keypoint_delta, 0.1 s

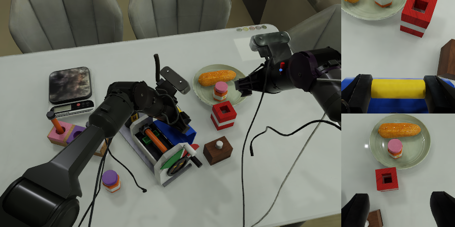R 206 502 444, -13 82 55, 98 0 22, 60. L 19 607 433, 47 80 37, 62 0 -78, 48. Camera 743, 0 82 58, 100 0 0

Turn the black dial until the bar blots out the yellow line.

R500500500496500499504501501 L489495492494500509508500490
